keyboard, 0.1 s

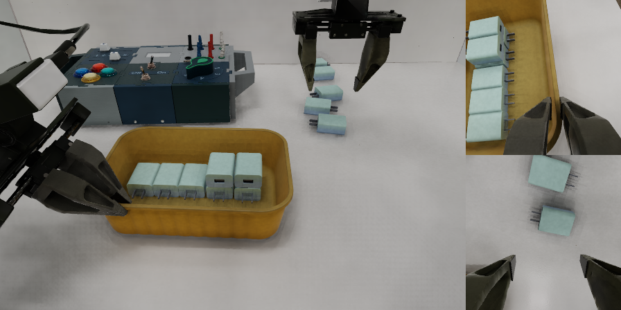R 157 212 472, 1 100 -1, 100 -1 -2, 67. L -130 251 246, 72 69 -3, -17 13 -98, 6. Camera 310, -1 60 80, 100 2 0

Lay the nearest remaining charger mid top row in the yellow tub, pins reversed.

R> d2 f3 w1 e1 L> x6
